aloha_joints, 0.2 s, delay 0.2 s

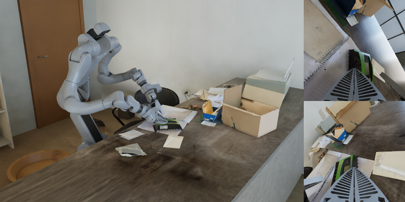R joints -59 -28 -3 -122 66 -62 -3, 478 -27 86, 50 66 -56, 39 -75 -54, 0. L joints 85 8 -5 -144 -88 43 53, 408 120 86, 68 -28 -68, 35 -69 64, 0. Camera 987 -1664 856, -33 88 -34, 94 35 0
[1.491, 0.139, -0.079, -2.517, -1.530, 0.753, 0.926, 0.00, -1.024, -0.497, -0.051, -2.123, 1.150, -1.078, -0.059, 0.00]

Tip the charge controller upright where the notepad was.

[1.425, 0.154, -0.071, -2.401, -1.489, 0.749, 0.868, 0.00, -0.961, -0.504, -0.173, -1.996, 1.079, -0.970, -0.006, 0.00]
